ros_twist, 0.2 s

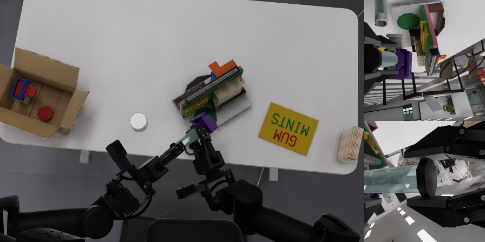R 388 14 187, 85 51 13, 12 -43 90, 48. L 325 57 216, 73 -58 -36, 13 -41 90, 38. Camera 130 17 1420, 22 3 -97, 14 -99 0

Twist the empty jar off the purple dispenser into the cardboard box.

right_twist: {linear: {x: 0.000, y: 0.000, z: 0.000}, angular: {x: 0.00, y: 0.00, z: 0.00}}
right_gripper: {position: 0.003}
left_twist: {linear: {x: -0.029, y: 0.024, z: 0.015}, angular: {x: 0.01, y: -0.01, z: -0.01}}
left_gripper: {position: 0.000}
